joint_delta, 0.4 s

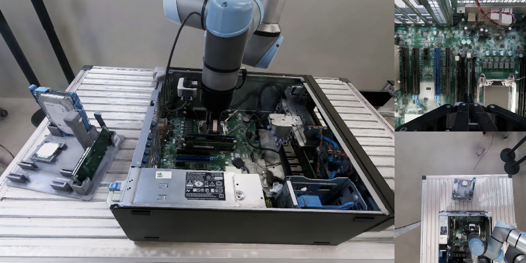R joints 62 -95 137 -132 -89 -116, 378 -48 64, 0 0 -100, -100 4 0, 2. Camera 760 -116 476, -69 5 -72, 2 100 6

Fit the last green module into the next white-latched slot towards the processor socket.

R498507505488501499498
